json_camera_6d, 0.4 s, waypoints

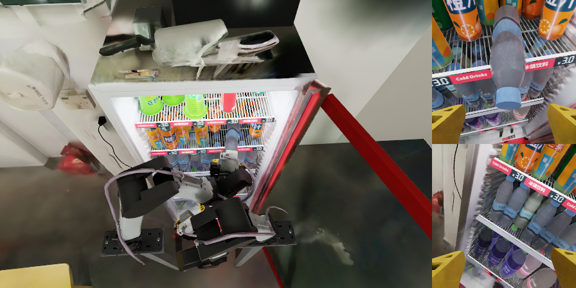R -93 254 850, -40 -62 67, 80 -60 -7, 80. L 49 75 893, 12 -50 86, 99 11 -7, 75. Camera 852, 0 -54 -84
{"right": {"position": [-0.093, 0.254, 0.850], "rotation": [-0.445, -0.509, -0.737, 0.799, -0.597, -0.071], "gripper": 0.080}, "left": {"position": [0.049, 0.075, 0.893], "rotation": [0.062, -0.861, -0.504, 0.991, 0.114, -0.073], "gripper": 0.075}}

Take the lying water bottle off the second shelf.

{"right": {"position": [-0.093, 0.254, 0.850], "rotation": [-0.443, -0.509, -0.738, 0.800, -0.595, -0.071], "gripper": 0.080}, "left": {"position": [0.062, 0.039, 0.951], "rotation": [0.057, -0.813, -0.579, 0.990, 0.119, -0.071], "gripper": 0.075}}
